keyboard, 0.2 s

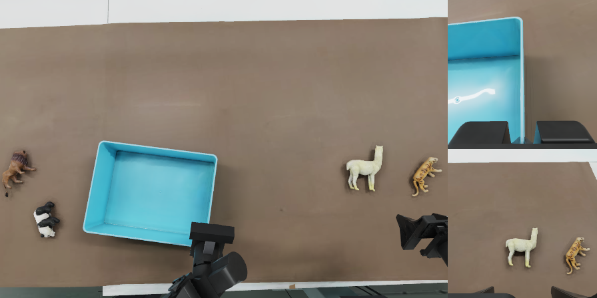R 410 641 -63, -4 66 75, 100 2 3, 74. L -54 784 -102, 0 71 70, 98 12 -13, 3. Camera 865, -1 99 14, 100 1 0

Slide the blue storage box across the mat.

L> d17 s19 e2 x3
